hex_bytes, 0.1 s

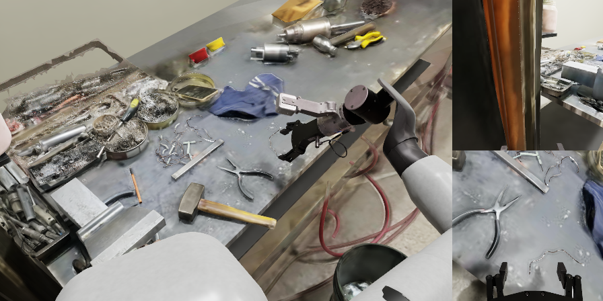R 149 717 670, -58 76 28, 13 -25 96, 71. L -529 664 67, -7 28 96, 100 -1 8, 71. Camera 795, -1 74 67, 100 1 0

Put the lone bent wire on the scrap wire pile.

7E68268158417C574B8F4800800800800800800000
